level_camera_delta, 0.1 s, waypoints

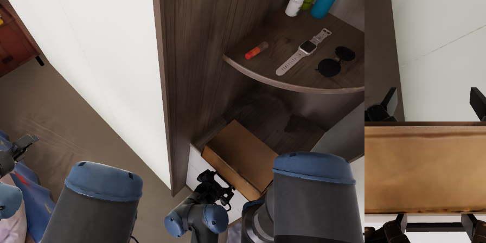R 183 976 268, 63 49 61, 70 0 -72, 69. L -505 810 328, 13 69 71, 67 -59 45, 88. Camera 996, 1 88 47, 100 -2 0

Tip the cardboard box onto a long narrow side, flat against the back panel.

R515490515499500501501 L500500500499500500500
